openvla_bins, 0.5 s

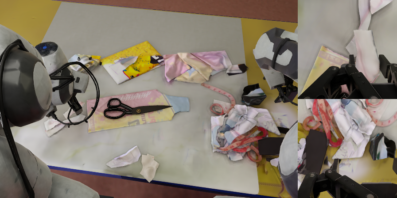R 414 -29 888, 0 51 86, -18 -85 50, 88. L -287 35 1020, 1 52 85, -60 -68 42, 43. Camera 968, 0 -51 -86

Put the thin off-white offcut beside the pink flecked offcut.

128 128 128 128 128 128 254 112 134 143 128 131 132 8
